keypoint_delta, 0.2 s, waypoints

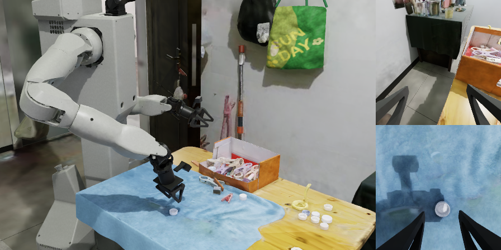R -52 824 1458, 24 95 21, 66 0 -75, 51. L 104 734 2049, 89 32 -31, -33 1 -94, 89. Camera 889, 0 34 94, 100 0 0

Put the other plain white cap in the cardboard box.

R496513496497501504503501497 L499499498502500504499500496
